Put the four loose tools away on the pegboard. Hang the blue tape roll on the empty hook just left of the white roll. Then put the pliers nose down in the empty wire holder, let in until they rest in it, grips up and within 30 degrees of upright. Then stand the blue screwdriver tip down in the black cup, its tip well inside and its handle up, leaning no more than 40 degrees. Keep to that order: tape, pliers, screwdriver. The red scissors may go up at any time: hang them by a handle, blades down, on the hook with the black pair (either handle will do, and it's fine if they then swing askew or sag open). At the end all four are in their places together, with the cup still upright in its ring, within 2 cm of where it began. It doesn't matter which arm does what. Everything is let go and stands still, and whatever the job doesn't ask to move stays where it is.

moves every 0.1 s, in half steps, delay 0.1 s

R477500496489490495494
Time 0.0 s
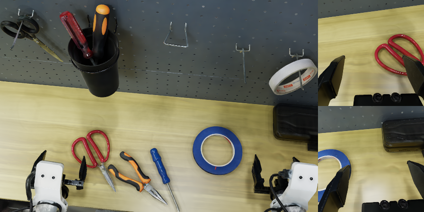C568 R567689297499544590600508497083e551639227 L450691297501543590598515492083e454640229

R455500495479480488494
R423496496466464480487
R405494498457456477489
R398494491453452473484
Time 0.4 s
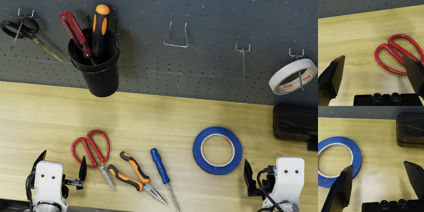C568 R556690295488560579599500514068e551639223 L450691297501543590598515492083e454640229

R400498485451452471489
R402500483449452471485
R404500482449452471490
R420516483455460475489
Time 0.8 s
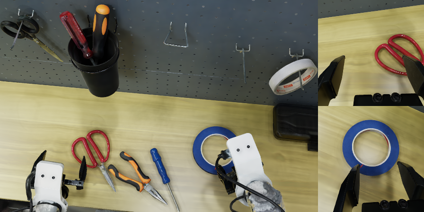C568 R540689294480579557591493541052e551639227 L450691297501543590598515492083e454640229

R434532485461468478493
R461542492476484486500
R486542500487494493500
R498526502
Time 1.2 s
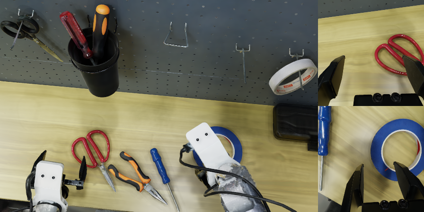C568 R529694292481591537581494558043e547637237 L450691297501543590598515492083e454640229

R501508506
R499498506
R497496506
R499496506
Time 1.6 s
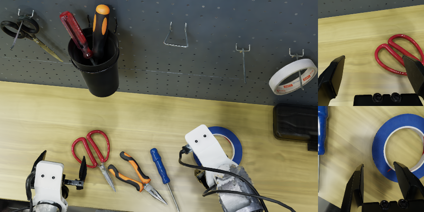C568 R529696292481592535581494558043e546636238 L450691297501543590598515492083e454640229

R497494506
R499496506
R498496504
R498498504
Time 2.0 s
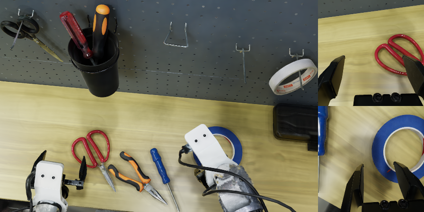C568 R529696292481592536581494558043e546636238 L450691297501543590598515492083e454640229

hold
hold
hold
hold
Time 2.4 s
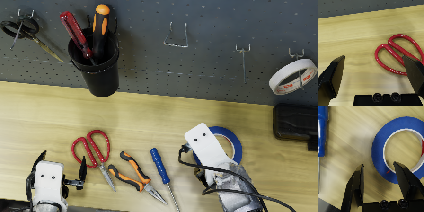C568 R529696293481591536581494558043e545636239 L450691297501543590598515492083e454640229

R501520506
R500538514
R500546514
R499542510
R504528502
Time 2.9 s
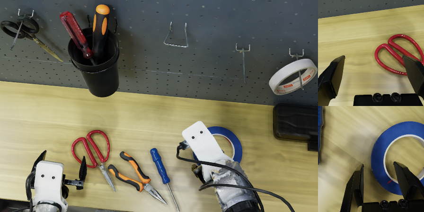C568 R528701296481591537581494558043e542635243 L450691297501543590598515492083e454640229

R506516495
R504506496500500500466
R500502498500500500466
R500502498500500500479
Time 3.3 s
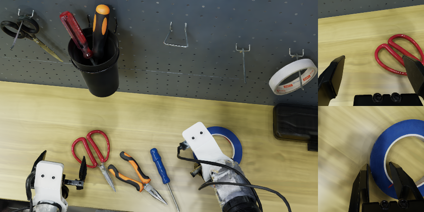C568 R528703296481591537581493558025e541633245 L450691297501543590598515492083e454640229

R500502496500500500485
R500470496500500500485
R500438496500500500485
R496424502
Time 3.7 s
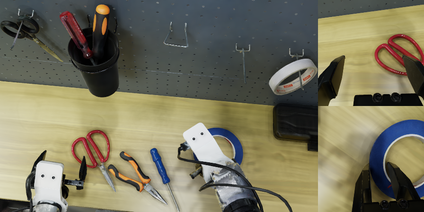C568 R529701295482591536582494557024e542634244 L450691297501543590598515492083e454640229

R489426509
R492458505
R498482500
R500496500
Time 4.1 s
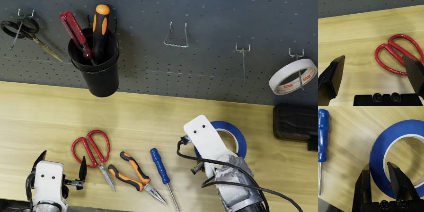C568 R528691296481591536581494558024e546635241 L450691297501543590598515492083e454640229

hold
R500496502
R502496502
R500496502
hold
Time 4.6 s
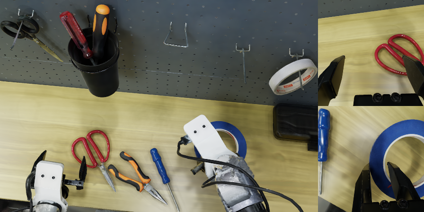C568 R528691296481591537581493558024e546635240 L450691297501543590598515492083e454640229

hold
hold
R500484496518504500490
R499468492536510500490
R499442494562514499490
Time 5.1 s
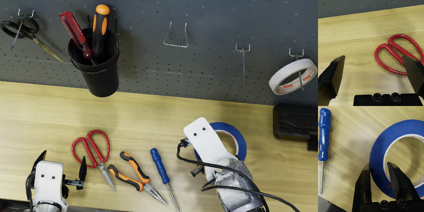C568 R528691293481588543583490556024e546637234 L450691297501543590598515492083e454640229

R500422502578518497490
R495406507588518498490
R495400509591518500490
R496390517591518502490
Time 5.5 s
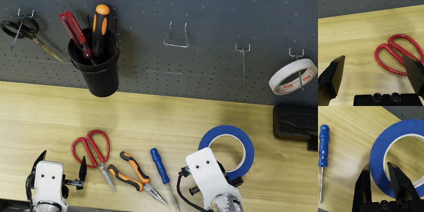C568 R529680291491561579588468535024e545641216 L450691297501543590598515492083e454640229

R492386519591516504490
R490372535585514509490
R491370545578512514490
R492380553564510515490
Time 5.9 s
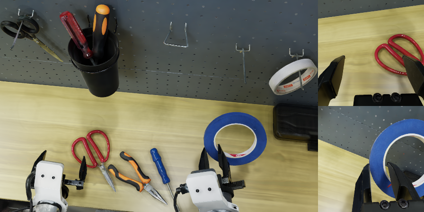C568 R528659298498513599592461507024e543641212 L450691297501543590598515492083e454640229

R496394553554508514490
R498428538535506510490
R499452524523504508490
R499478510511502505490
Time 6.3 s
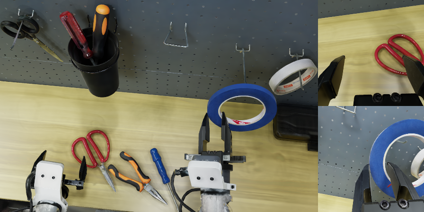C568 R528643307502487599594467493024e541642219 L450691297501543590598515492083e454640229

R496492502
hold
R496500498
R496500498
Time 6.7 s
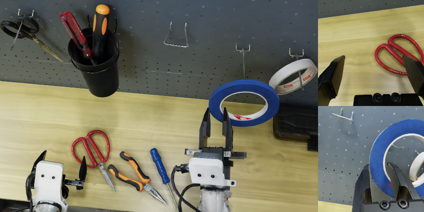C568 R528642307503485599594468492024e541642220 L450691297501543590598515492083e454640229

R496500498
hold
hold
R501502526
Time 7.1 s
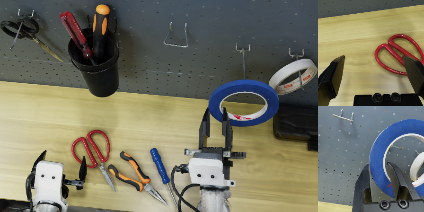C568 R528642307503485599595468492024e540642221 L450691297501543590598515492083e454640229

R504504554500500504490
R509516563499502506490
R514534555497502508490
R514542533496502504490
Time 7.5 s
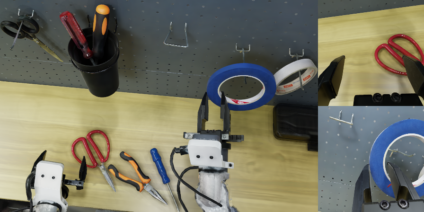C568 R528643317503483599595470492024e540641229 L450691297501543590598515492083e454640229

R510544517
R507530505
R504512502
R506500501500502502517
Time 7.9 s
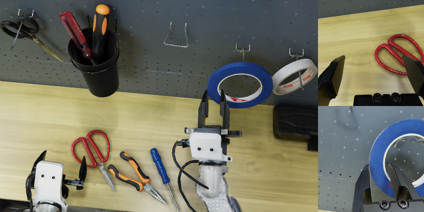C568 R528648319503485599595470492024e539639234 L450691297501543590598515492083e454640229

R504498502500502502517
R504498502500502502512
R504498502
R504500502
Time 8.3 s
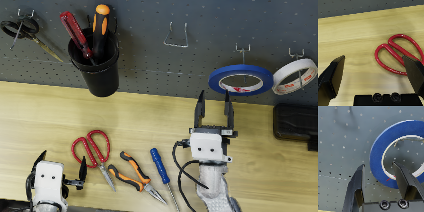C568 R529648319504485599595471492040e539639234 L450691297501543590598515492083e454640229

R502500502
hold
hold
hold
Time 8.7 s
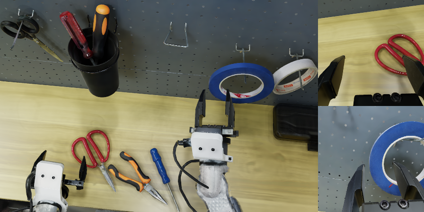C568 R529648319504484599595471491040e539639234 L450691297501543590598515492083e454640229

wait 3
R499504470
R495510440
R515514420489496505500
R537514415475492511500
